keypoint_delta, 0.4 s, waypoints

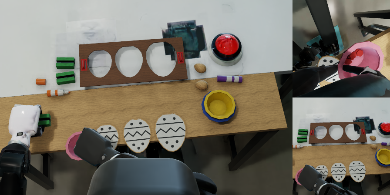R -163 1127 281, -13 98 12, -92 -17 35, 7, tips -29 109 168, -34 138 180, -33 98 111, -53 109 113, -68 107 107. L -328 1136 374, -1 100 2, 1 -2 100, 33, tips -26 127 119, -19 188 119, -5 129 78, 15 132 75, 29 136 74. Camera 1215, 0 93 37, 100 0 0

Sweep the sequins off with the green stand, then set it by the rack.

R506454627515498509529502510t500500500i500500500 L500500500500501467500499533t500500500i500500500
